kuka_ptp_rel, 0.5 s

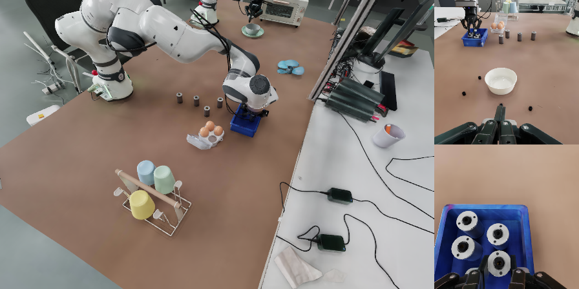R joints -19 59 34 -77 2 129 -94, 723 -350 50, -4 50 -87, 100 8 0, 31. L joints -95 39 94 -149 -98 85 143, 420 308 201, 7 -86 -50, -100 -9 0, 0. Camera 832 -1083 769, -21 54 -82, 89 45 6

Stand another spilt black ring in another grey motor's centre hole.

R: PTP_REL {A1 -0.26, A2 -0.54, A3 0.24, A4 -0.75, A5 -0.34, A6 0.45, A7 0.38}
R: GRIP(45.5)
L: GRIP(0.4)
